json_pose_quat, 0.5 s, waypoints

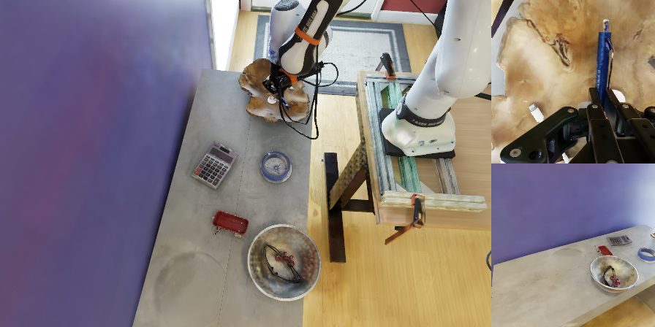R 397 -146 50, -5 8 -100, 86 51 -1, 11. Camera 470 595 937, 3 -46 -89, -100 -7 0
{"arm": {"position": [0.397, -0.146, 0.050], "rotation": [0.042, -0.495, -0.867, -0.020], "gripper": 0.011}}

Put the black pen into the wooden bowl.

{"arm": {"position": [0.402, -0.146, 0.033], "rotation": [0.042, -0.492, -0.869, -0.020], "gripper": 0.000}}
